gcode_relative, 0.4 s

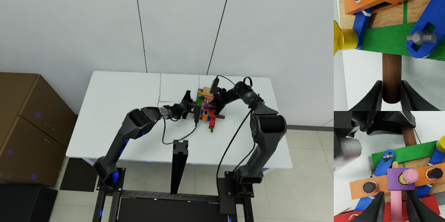R 375 -191 114, 15 42 -89, 94 -35 -1, 24. L 436 -82 44, 67 -33 -67, -68 10 -73, 21. Camera -179 21 1016, 49 3 -87, 4 -100 -1

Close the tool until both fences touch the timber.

T1 G91 G1 X-3.3 Y-9.9 Z12.3 A-0.7 B0.1 C0.5 S25.5
T2 G91 G1 X0.0 Y0.0 Z0.0 A0.0 B-0.2 C-0.1 S0.0
